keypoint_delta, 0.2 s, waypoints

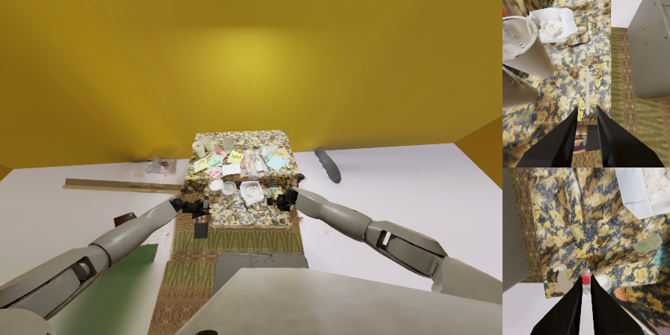R 178 908 280, -21 98 1, -1 -1 100, 12. L -259 877 244, 66 75 7, 9 1 -100, 29. Base. Camera 969, 0 84 54, 100 0 0

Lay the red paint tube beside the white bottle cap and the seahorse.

R503511497503500503502501494 L498496500500500495499500504 B500500500
